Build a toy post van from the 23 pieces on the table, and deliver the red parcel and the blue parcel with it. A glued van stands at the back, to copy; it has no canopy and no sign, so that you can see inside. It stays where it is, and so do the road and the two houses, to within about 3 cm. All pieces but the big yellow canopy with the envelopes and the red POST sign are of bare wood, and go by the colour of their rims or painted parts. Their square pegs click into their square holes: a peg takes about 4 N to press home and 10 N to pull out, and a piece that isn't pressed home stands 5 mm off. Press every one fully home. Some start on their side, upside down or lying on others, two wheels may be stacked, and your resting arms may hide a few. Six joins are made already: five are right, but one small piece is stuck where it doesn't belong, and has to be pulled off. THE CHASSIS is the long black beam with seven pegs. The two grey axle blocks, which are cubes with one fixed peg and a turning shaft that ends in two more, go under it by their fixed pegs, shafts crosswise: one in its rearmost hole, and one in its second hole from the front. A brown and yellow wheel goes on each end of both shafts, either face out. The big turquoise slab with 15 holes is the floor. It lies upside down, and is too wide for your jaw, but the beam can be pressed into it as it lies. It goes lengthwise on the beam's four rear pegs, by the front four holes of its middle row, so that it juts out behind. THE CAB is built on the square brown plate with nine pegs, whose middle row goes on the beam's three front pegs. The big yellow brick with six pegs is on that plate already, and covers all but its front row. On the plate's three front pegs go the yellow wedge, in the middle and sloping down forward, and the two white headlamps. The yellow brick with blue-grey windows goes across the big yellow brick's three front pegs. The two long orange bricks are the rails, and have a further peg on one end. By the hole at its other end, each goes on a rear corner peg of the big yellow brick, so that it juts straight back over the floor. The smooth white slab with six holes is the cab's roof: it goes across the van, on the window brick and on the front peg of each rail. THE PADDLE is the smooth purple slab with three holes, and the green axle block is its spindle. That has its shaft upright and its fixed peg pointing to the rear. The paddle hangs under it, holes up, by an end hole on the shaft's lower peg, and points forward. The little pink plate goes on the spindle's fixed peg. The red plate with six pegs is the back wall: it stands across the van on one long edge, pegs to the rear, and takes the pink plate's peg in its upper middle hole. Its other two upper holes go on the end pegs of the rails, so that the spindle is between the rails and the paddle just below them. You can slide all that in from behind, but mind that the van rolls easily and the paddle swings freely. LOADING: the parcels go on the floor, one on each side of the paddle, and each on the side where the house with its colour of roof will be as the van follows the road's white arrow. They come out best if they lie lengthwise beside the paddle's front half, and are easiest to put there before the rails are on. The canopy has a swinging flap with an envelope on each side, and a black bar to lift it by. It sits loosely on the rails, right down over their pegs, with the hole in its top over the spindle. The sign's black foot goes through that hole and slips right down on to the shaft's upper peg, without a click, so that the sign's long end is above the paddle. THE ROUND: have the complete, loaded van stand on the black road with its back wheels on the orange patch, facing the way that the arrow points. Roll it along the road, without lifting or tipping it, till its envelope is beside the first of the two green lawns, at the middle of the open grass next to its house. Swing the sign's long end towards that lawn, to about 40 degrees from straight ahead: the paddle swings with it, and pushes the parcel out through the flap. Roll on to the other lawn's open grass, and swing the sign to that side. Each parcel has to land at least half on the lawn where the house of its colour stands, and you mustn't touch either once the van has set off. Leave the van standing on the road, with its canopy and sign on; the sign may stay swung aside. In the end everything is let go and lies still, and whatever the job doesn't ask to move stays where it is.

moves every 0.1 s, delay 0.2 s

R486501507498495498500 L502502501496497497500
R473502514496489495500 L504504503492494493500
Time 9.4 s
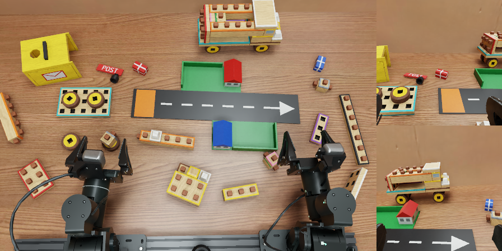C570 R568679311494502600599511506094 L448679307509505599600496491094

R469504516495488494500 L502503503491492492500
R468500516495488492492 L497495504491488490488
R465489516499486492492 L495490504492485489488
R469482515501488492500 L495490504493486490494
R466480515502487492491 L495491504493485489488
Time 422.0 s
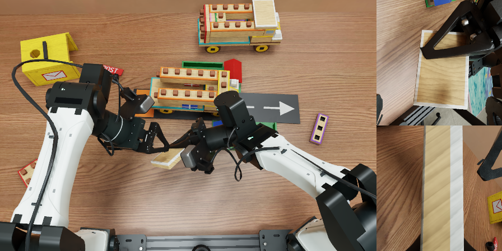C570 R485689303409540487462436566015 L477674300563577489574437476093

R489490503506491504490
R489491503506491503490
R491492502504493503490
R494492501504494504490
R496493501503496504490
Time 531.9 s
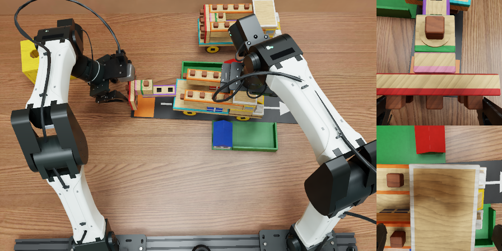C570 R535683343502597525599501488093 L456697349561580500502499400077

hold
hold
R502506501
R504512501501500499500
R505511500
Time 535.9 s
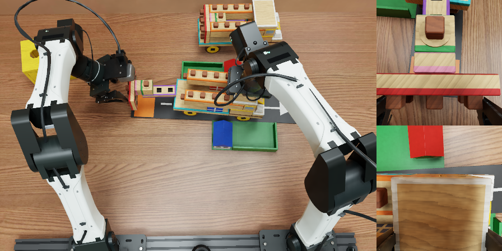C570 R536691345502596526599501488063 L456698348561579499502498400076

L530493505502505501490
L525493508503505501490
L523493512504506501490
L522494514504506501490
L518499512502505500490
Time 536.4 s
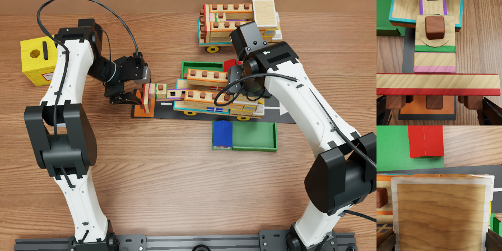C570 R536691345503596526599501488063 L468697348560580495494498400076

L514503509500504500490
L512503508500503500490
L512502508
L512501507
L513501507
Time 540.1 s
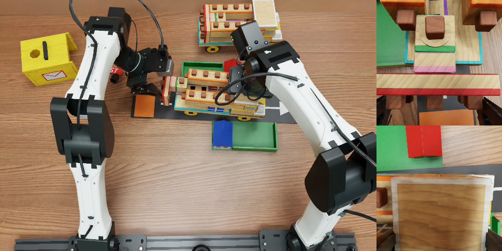C570 R537691345503597526599500488063 L480698353559580491489497401076

L506490495
L506492497502502498490
L506494497501502497490
L506495498501501497490
L506495499501501497490
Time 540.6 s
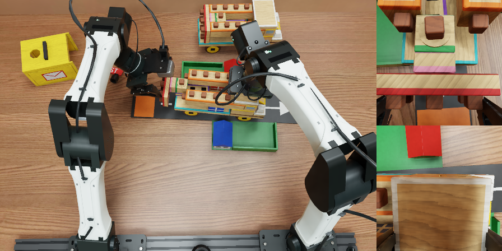C570 R537691345503597526599500488063 L480697352558581492488498401076

L506496499500501497490
L505496499
L505496499
L505496500
L505496500
L505496500
L505496500
L504496500
L504497500
L504497501
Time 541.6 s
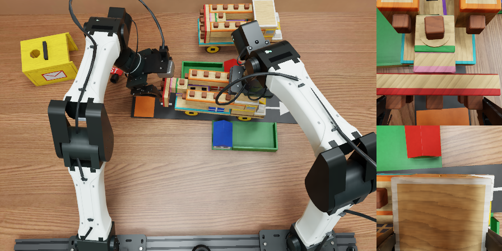C570 R537691345503597526599500488063 L480697352558581492488498401076

L504497500
L504497501
L504497501
L504497501
L504497501
L504497501
L504497501
L502497500
L501496498
L501496497
L501496496
L502496496
L503496497
L504496497
L493504501500498504490
L487507501499497506490
L485510502499497508490
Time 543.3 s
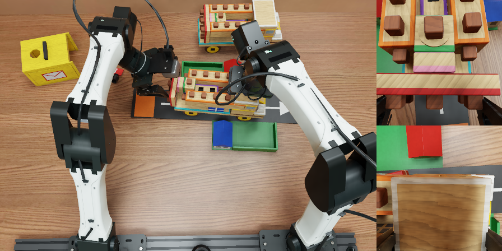C570 R537691345502597526599500489063 L486692350565576491484501401077

L484512502498496508490
L483512502498496509490
L483512502498496509490
L482513502498496509490
L481513502498496509490
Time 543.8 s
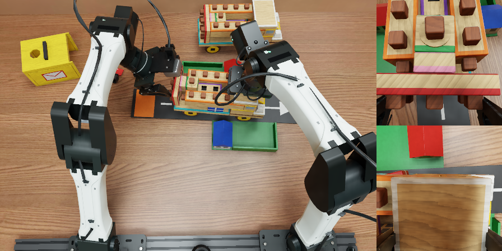C570 R537691345502597526599500489063 L487692350566575491484502401077

L481513502498496509490
L482513502498497509490
L482513502498497509490
L483512502499497509490
L483512502499498509490
L485511501499498508490
R502500500 L489510501500499507490
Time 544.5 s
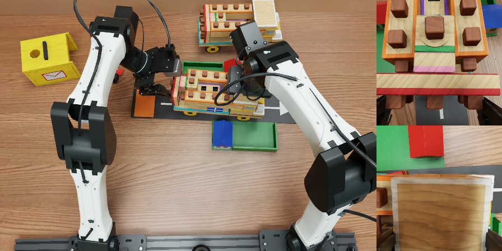C570 R536691345502597526599500489063 L486692350564576491486500401077

L491508501500500505490
L494506501500500503490
L497503501
L499502501
hold
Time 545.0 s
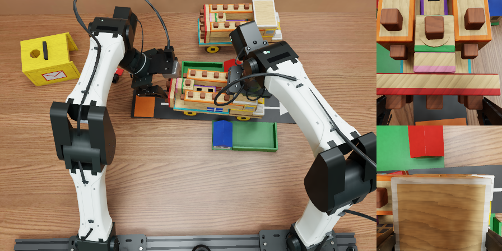C570 R536691345503597526599500489063 L484694350560580491487499401077

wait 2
L500504500500499499490
L500507499499498498490
L507507498
L515505497498499500490
L514504497
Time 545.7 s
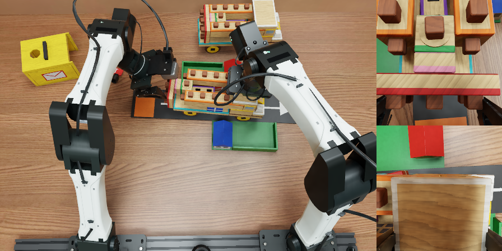C570 R536691345503597526599500489063 L483695350560579492487500401077

L512504497497499500490
L515503498
L519502498498499498490
L519501500499499497490
L520500501500500497490
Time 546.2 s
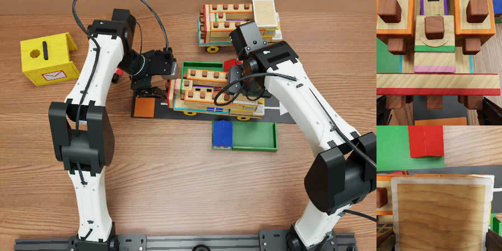C570 R536691345503597526599500489063 L483695350560580493488500401077

L520501498499501496490
L521501494497501496490
L521502492496502496490
L522503489495502497490
L522503489495502496490
L523502492496502496490
L524501495497502495490
L524500496498502495490
L523500497499502495490
L523500496498502495490
L523500495498502495490
L523500495498502495490
L523500495498502495490
L523500495498502495490
L522500495497501495490
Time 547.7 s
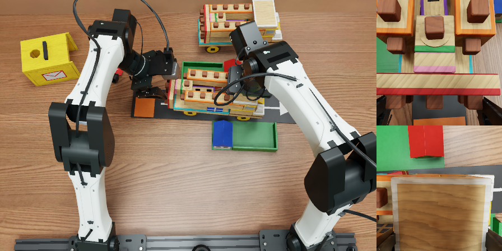C570 R536691345503597526599500489063 L483695350559580493489499401076

L520500495497501495490
L519500496498501495490
R498501500 L518500496498501495490
R498501500 L517500496498501495490
R498501500 L517500496497502495490
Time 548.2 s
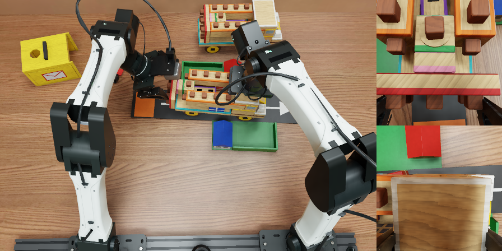C570 R537690345503597526599500489063 L484696350559580493489499401076

R498501500 L517500496497502495490
R498501500 L517500496498502495490
R498501500 L517500497498502495490
R497501500 L517500496498502495490
R497501500 L517500496498502495490
R498501500 L517500496498502495490
R498501500 L517500496498502495490
R498501500 L508501498498501495490
R498501500 L500502500499500495490
R497501500 L507503500498500496490
R497501500 L513505498498500496490
R498501500 L514504498498500497490
R498501500 L515504498498500497490
R498501500 L519504496497501496490
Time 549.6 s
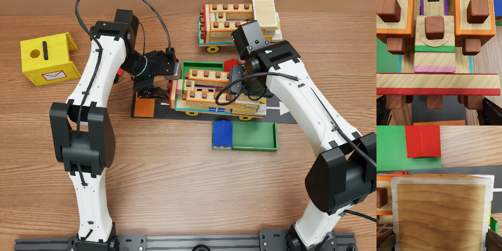C570 R537690345503597526599500489063 L484696350560580493490499401076

R498501500 L523503494496502495490
R498501500 L524503491495502495490
R497501500 L525503489494502494490
R496502500 L522502493496502494490
R495502500 L520501497498501494490
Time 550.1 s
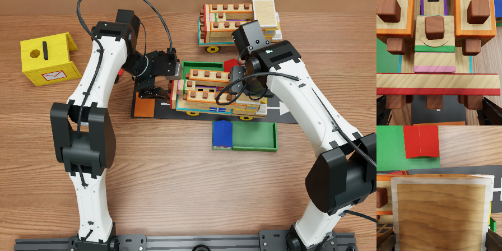C570 R538690345504596526599499489063 L485696350559580493489499401076

R495502500 L520500500499501494490
R495502500 L519500503501501493490
R495502500 L519499504501501493490
R495502500 L521499501500502493490
R495502500 L522500498498502493490
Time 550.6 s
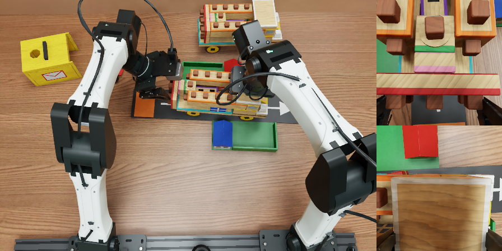C570 R538690345504596526599499489063 L485696350559580493490500401076

R495502500 L522499497498502493490
R495502500 L523500497498502493490
R495502500 L523500496497502493490
R495502500 L523500496497502493490
R495502500 L523500496497502493490
R495502500 L523500496497502493490
R495502500 L523500496497502493490
R495502500 L523500496497502493490
R495502500 L522500496497502493490
R495502500 L522500496497502493490
R495502500 L523500496497502493490
R495502500 L523500496497502493490
R495502500 L522500496497502493490
R495502500 L522500496497502493490
R495502500 L523500496497502493490
R495502500 L523500496497502493490
R495502500 L500500500500500500490
R495502500
R495502500
R495502500
R495502500
R495502500 L500500500
R495502500
R495502500
R496502500
R496502500
R497502500
R497502500
R497502500
R497502500
R497502500
R497502500
R497502500
R497502500
R497502500
R497502500
R497502500
R497502500 L500501500499500497490
R497502500 L500503501498501493490
R497502500 L506504500498501494490
R498502500 L512505499498501495490
L514505498497501495490
L515505498497501495490
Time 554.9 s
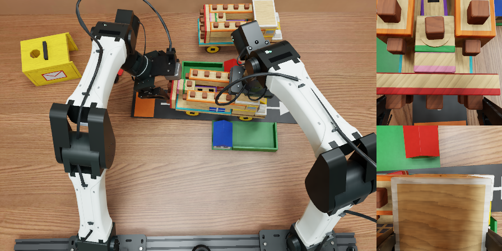C570 R538690345504596526599499488063 L485695350559580494490500401077

L518504499498501494490
L522502499498501493490
L522501501500501493490
L523500504501502492490
L523501499499502492490
R497502500 L523502494496502493490
R497502500 L522502494496503493490
R497502500 L523503491494503493490
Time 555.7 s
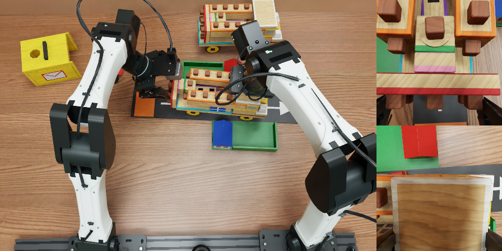C570 R538690345505596526599499487063 L485695350559580495490501400077

R497502500 L523504488493503493490
R497502500 L523504486492503493490
R497502500 L525503490494503492490
R497502500 L526502493496503492490
R497502500 L525502493496503492490
R497502500 L525501493496503492490
R497502500 L525501494496503492490
R497502500 L525501494496503492490
R497502500 L525501494496503492490
R497502500 L525501494496503492490
R497502500 L525501494496503492490
R497502500 L525501494496503492490
R497502500 L525501494496503492490
R497502500 L525501494496503492490
R497502500 L525501494496503492490
R497502500 L525501494496503492490
R497502500 L525501494496503492490
R497502500 L525501494496503492490
R497502500 L525501494496503492490
R497502500 L525501494496503492490
R497502500 L500500500500500500490
R497502500
R497502500
R497502500 L502500499
R497502500
R497502500 L501500500
R497502500 L500500500
R497502500
R497502500
R497502500
R497502500
R497502500
R497502500
R497502500
R497502500
R497502500
R497502500
R497502500
R497502500
R497502500
R497502500
R497502500 L500502501498501497490
R497502500 L500503502497503493490
R497502500 L506504502497503494490
L514505501497503495490
L517505501498502495490
L518505500498502495490
L521505496496502494490
L525504494495503493490
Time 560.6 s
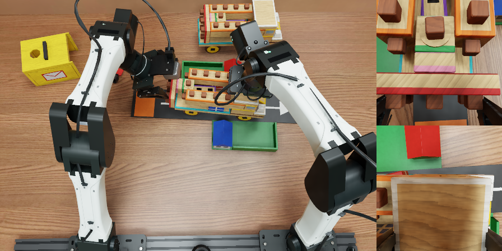C570 R537691345504596526599500488063 L484695350560580494489500401077

L526504490493503493490
L528505487492503493490
L527503493495503493490
L526502499498503492490
L525501502500503492490
L525500504501503492490
L525500506501503492490
L526500503500503492490
L527500500499503492490
L528501498498503491490
L528501496497503491490
L528501495496504491490
L528501495496503491490
L528501496497503491490
L528501495497503491490
L528501495496503491490
L528501495496503492490
L528501496497503491490
L528501496497503491490
L528501495496503492490
L528501495496503492490
L528501496497503491490
L528501496497503491490
L528501495496503491490
L528501495496503491490
L500500500500500500490
hold
L502500500
L502500500
hold
L501500500
L500500500
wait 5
L500501501499501497490
L500503501498502494490
L507504501498502495490
L514505501498501496490
L514505500498501497490
L514505499497501497490
L517504499498501496490
L520502500499501495490
L521501504500501494490
L521500507502502494490
L522501501499502494490
L522502495496502494490
L522502496497502494490
L523503492495502494490
L523504488493502494490
L524505486491503495490
L523505486492503495490
L524503491494503494490
L525502493496503493490
L525502495496503493490
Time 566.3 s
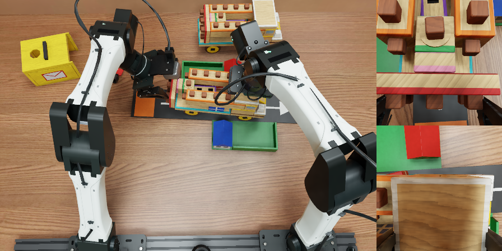C570 R537691345504596526599500488063 L484695350560580493489500401077

L525502496497502493490
L525501497498502493490
L525501496497502493490
L525501495497503493490
L525501495497503493490
L525501496497502493490
L525501496497502493490
L525501495497503493490
L525501495497503493490
L525501496497503493490
L525501496497503493490
L525501496497502493490
L525501496497502493490
L525501495497503493490
L525501495497503493490
L500500500500500500490
hold
hold
L502500500
hold
L501500500
L500500500
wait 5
L499499501
L497498501
L497497502
L497495503
L497494503
L498493503
L500494503
L501494503
R502499500 L503495503
R502499500 L505495503
R502499500 L507495502
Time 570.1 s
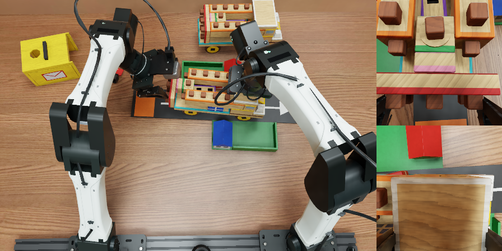C570 R537691345503596526599500488063 L484695350560580493489500401077

R502499500 L509496502
L509496502
L509496502
L508496501
L508496501
L508496501
L508496501
L508496501
L507496501
L507496501
L507496501
L507496501
L507496501
L505497501
L499498502
L494500502
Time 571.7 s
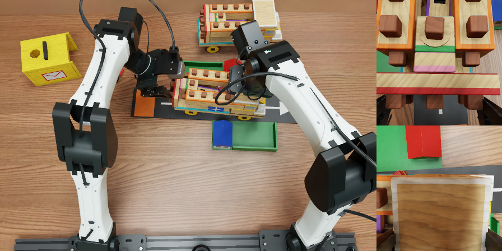C570 R537691345503596526599500488063 L488694350560579493488501401077

L493501502
L493501502
L493501502
L494501502
L496500501
L496500501
L496500501
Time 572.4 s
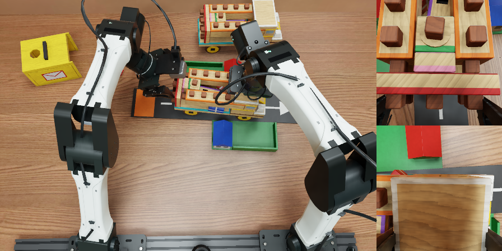C570 R537691345503596526599500488063 L488694350561579493487501401077

L496500501
L497500501
L498500501
hold
hold
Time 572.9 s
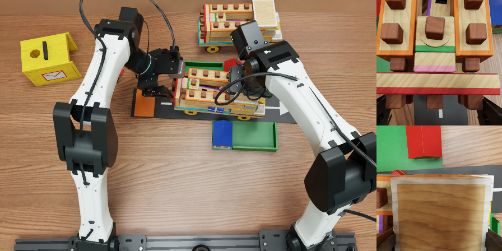C570 R537691345503596526599500488063 L487694350561579493488500401077

hold
R502499500
R503500500 L501501500
R506500499 L500501501
R509500499
R513499498
R516498497
R522497497 L501501500
R526496496 L503501500
R528495497 L508501498500499501490
R528495498500498500490 L513502497500498501490
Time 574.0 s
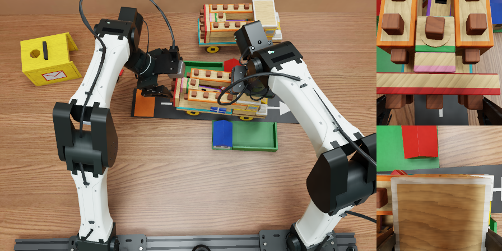C570 R540691345503597526599500488063 L487694350561579493488500401077

R529495499501497500490 L519503495499497500490
R529495500501495500490 L521503491498496500490
R527495501501494500490 L518501490498495501490
R523495502502493500490 L516496490498495501490
R517495502502494500490 L511492491499496501490
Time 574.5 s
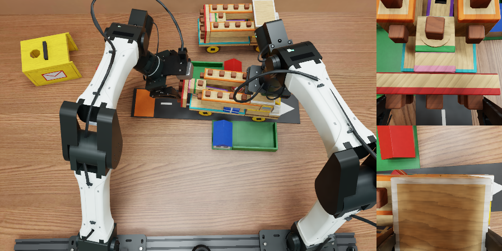C570 R550691345503597524599500488063 L494698351561579494490501401077

R515496502502494500490 L509493492499496501490
R513496503502495500490 L508493493500496501490
R513496503503495500490 L508493494500496501490
R513498503503495500490 L508493494501497501490
R512499503502495500490 L507493494501497501490
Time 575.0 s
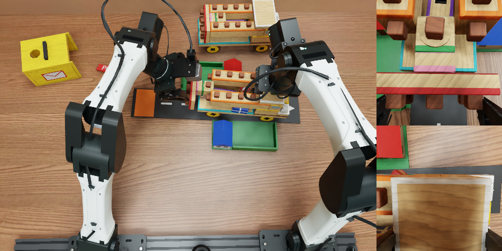C570 R554690345502597524600500490063 L498697349561579495493499400077

R510499503502495500490 L505493494
R509500502502495500490 L503493495
R507500502502496500490 L502493495
R505500502502496500490 L500493496
R505500502502496500490 L499493496
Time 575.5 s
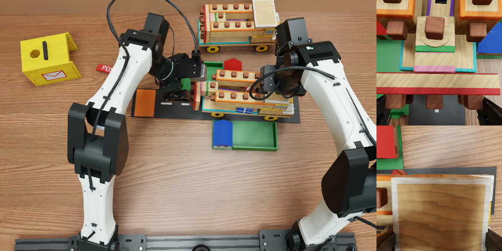C570 R557691346502597524600500492063 L501697349561579495494499400077

R505500502502496500490 L499493496
R505500502502496500490 L500493496
R504500501501497500490 L500493497
R504500501 L500494498
R503500501 L500496499
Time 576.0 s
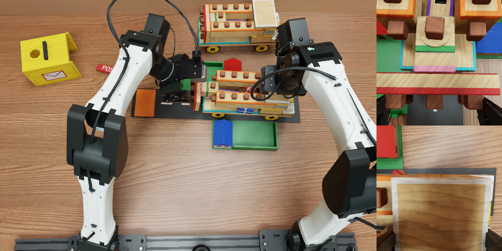C570 R557691346501597525600500494063 L501697348560580497495499400077

R502500500 L500498500
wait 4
R501502500
R501504500
R501504500500500500527
R501504500500500500527
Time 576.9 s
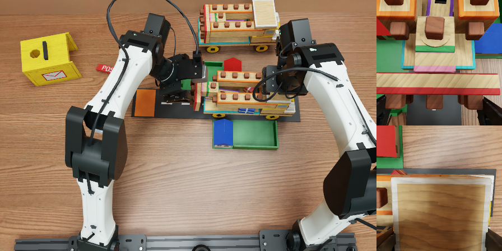C570 R558691346500597526600501495063 L501696348560580497496500400077

R501503498499501500518
R498501497
R497500497
R497500498
R497497498
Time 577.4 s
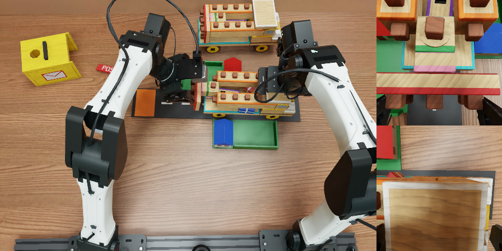C570 R558692347500596527600501496089 L501696348560580498495500400077

R498495499
R498489498
R498483499
R497469498
R496457497503501500500
R495459499504505500500
R493465503506509501500
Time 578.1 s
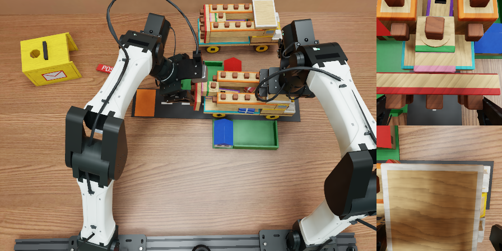C570 R559687343501598521600500495089 L501696348560580498495500400077

R491470503506515501500
R490472502505521501500
R490472504506525501500
R490475506506528501500
R491480507505529501491
